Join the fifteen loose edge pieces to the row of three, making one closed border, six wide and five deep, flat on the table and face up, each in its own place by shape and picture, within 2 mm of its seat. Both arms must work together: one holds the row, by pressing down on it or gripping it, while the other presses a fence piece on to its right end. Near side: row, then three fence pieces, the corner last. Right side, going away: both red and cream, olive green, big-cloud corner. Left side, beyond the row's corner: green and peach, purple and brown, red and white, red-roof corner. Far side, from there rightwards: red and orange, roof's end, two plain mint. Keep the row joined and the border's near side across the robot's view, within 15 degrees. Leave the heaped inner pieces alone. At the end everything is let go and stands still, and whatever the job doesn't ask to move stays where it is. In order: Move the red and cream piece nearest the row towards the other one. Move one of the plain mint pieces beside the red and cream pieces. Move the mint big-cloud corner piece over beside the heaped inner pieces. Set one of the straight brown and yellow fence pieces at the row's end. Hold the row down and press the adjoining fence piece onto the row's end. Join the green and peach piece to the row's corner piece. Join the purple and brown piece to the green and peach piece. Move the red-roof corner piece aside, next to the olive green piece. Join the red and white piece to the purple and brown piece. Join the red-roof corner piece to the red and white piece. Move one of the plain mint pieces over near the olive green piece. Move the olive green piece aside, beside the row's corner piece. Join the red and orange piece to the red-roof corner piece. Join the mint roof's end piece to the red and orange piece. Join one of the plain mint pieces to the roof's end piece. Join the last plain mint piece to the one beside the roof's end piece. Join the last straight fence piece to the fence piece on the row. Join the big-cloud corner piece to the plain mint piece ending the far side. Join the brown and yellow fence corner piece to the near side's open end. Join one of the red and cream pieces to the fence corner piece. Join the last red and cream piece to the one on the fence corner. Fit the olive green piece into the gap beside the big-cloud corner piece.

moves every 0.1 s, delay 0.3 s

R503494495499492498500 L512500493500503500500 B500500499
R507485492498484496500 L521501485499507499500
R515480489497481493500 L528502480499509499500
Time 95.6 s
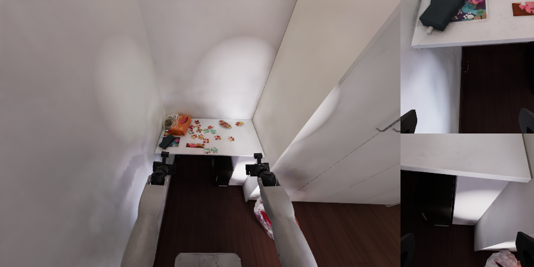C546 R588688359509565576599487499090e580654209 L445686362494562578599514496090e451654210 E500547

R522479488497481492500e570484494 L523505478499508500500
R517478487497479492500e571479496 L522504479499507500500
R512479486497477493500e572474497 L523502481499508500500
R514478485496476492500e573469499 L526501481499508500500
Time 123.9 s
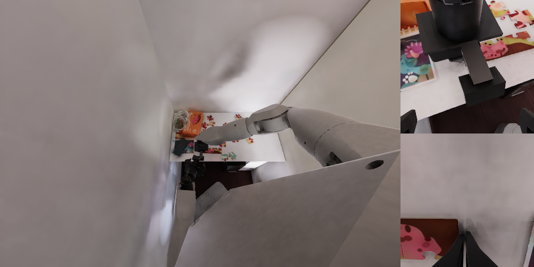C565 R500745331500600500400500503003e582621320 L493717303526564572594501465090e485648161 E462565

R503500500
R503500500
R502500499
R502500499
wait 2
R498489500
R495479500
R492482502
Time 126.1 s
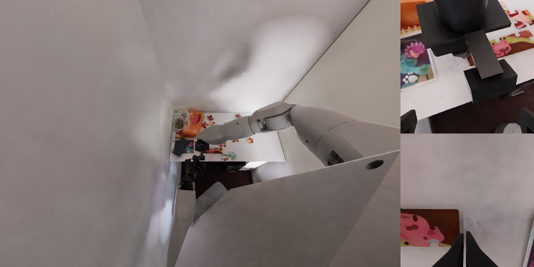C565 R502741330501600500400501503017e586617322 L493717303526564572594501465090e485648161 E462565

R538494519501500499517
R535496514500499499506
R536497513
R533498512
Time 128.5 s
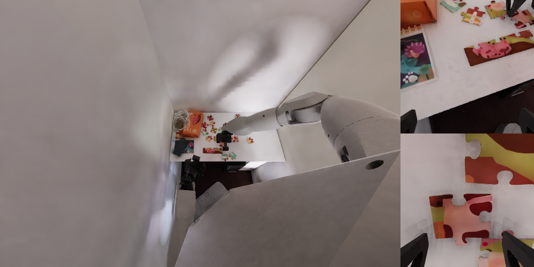C565 R543742347500600501400500501065e611607323 L493717303526564572594501465090e485648161 E462565

R503501498
R502500498
R502500498
hold
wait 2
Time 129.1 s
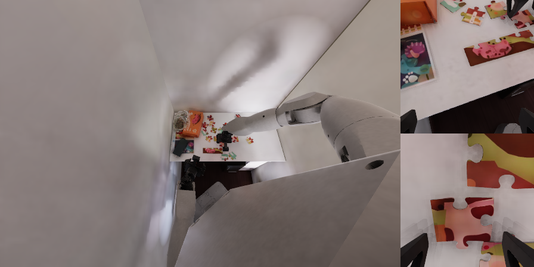C565 R544743347501600501400501500065e611607323 L493717303526564572594501465089e485648161 E462565

hold
R500502499
R501504498
R501506497
R501507496
R500504497
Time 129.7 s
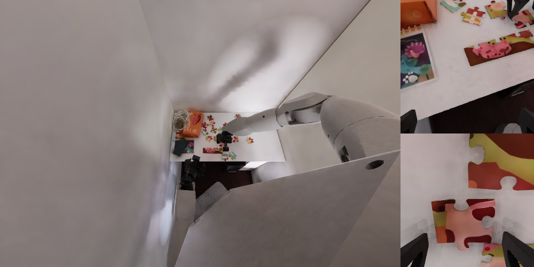C565 R544744347501600501400500500065e610607323 L493717303526564572594501465089e485648161 E462565

hold
hold
hold
hold
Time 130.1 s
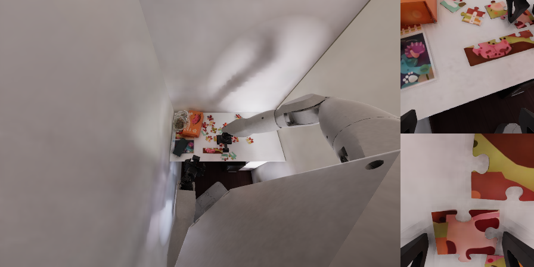C565 R544745346501600501400501500065e610608322 L493717303526564572594501465089e485648161 E462565

R500500500
R500501500
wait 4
R500500500500500500495
R500501500500500500495
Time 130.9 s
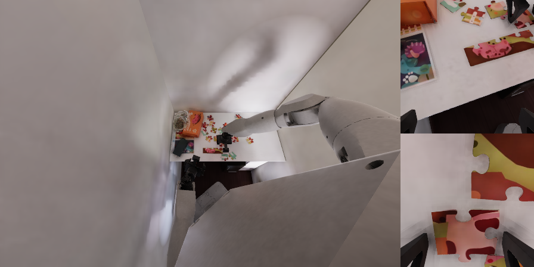C565 R544745346501600500400501500066e610608322 L493717303526564572594501465089e485648161 E462565

R499501499500500500492
R498500499500500501492
R498500500500500501492
R498500499500500501492
R497500499500500501492
